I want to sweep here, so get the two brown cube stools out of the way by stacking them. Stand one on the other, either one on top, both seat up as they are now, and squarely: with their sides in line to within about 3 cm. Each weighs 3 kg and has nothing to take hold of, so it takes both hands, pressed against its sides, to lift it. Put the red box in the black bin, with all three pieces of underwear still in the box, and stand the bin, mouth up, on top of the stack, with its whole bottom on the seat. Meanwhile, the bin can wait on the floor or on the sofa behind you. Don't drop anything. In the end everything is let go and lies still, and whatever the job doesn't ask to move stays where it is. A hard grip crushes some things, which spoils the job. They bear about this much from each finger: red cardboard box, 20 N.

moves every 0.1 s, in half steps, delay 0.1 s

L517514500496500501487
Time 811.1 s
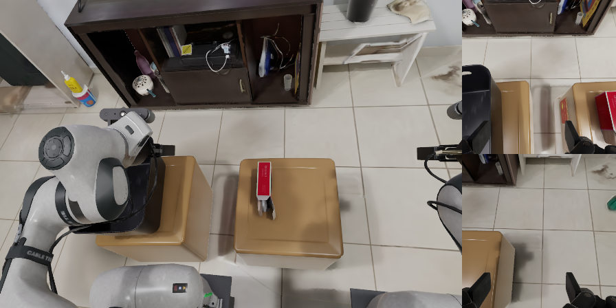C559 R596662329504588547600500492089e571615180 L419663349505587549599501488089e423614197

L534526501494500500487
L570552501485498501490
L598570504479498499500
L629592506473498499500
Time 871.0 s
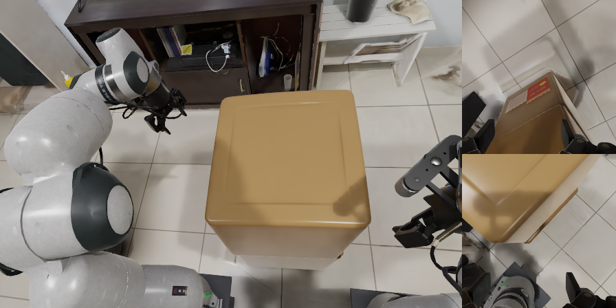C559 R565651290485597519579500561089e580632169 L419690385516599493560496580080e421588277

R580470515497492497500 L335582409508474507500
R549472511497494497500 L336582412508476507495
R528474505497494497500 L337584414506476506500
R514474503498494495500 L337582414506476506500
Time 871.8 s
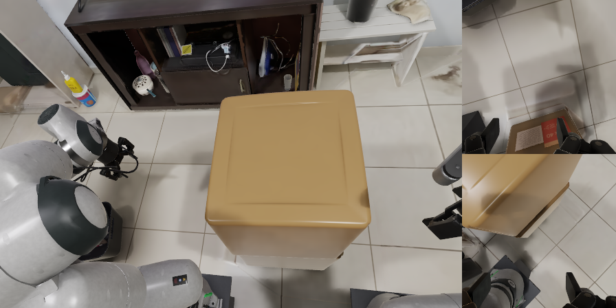C559 R577650293485597517578501562089e580628172 L369713361511599506536491593070e414587269

R504486501 L334594430502474505500
R499494502 L331596431503474503495
R496498501 L329598432502474505500
R494502500 L324598435502474505494
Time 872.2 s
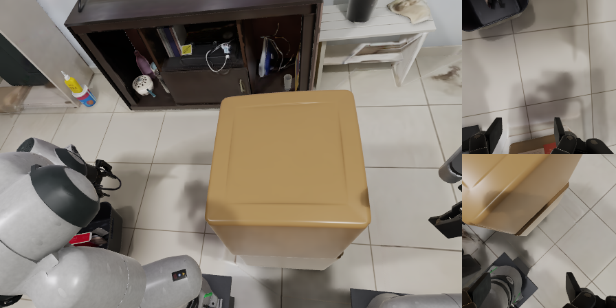C559 R578647293486598516577500564089e579626173 L343726347508599512521487597062e407589276

R494502498 L317598437502474505500
R494502498 L313598440501474504500
R494500498 L310600438501474504500
R494500498 L311602441501476504495
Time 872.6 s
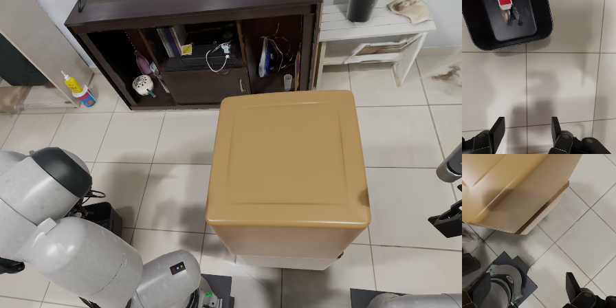C559 R578647293487598516577500564089e578625173 L319738335504599517507483598060e396596287

R494500498 L313606442501476504495
R494500498 L317612443502474505493
R496500499 L319620442503474503500
L326630440503476503500
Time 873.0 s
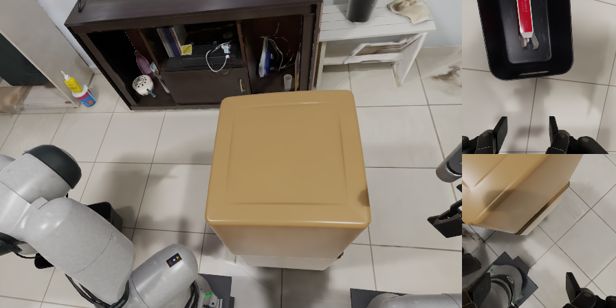C559 R578647293486598516577500564089e578625173 L297749325500598519495481598053e383606294

L331638437503480503500
L344652438502488501500
L355662437
L369674438
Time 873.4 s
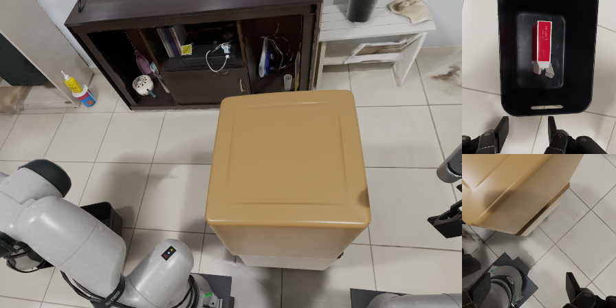C559 R577647293486598517576500564089e578626173 L274768311496598519485481597052e364625295

R500504500 L381680440
R500504500 L396674445
R500504500 L406662453
L424632469504504499500
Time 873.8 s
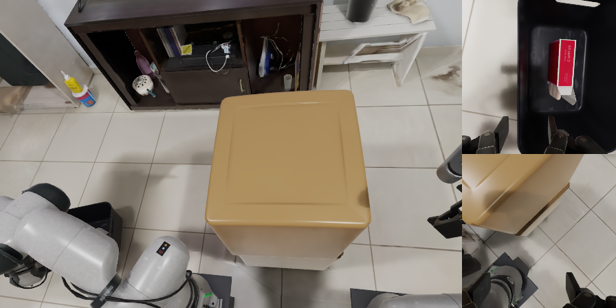C559 R577647293486598517576500564089e578626173 L260790299496598518484481597052e351646291

L436606482504504499500
L454568499504504499500
L470542509504504499500
L480524514
